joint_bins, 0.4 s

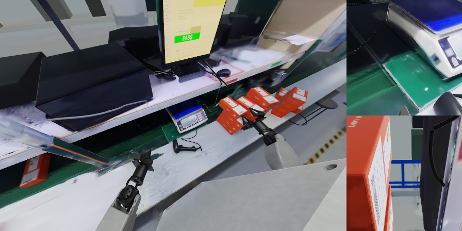R joints 37 -7 -50 109 59 32 -2, 295 -635 247, 98 -18 -1, 0 -1 100, 88. L joints -19 45 -28 -129 37 12 -5, 391 61 219, 72 -65 -27, -62 -76 17, 0. Torso joints -217. Base. Head -29 54. Camera 181 23 791, 52 -29 -81, -49 -87 0

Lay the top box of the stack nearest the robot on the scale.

134 137 121 152 119 111 146 255 128 128 128 128 128 128 128 0 128 128 128 128 128 128
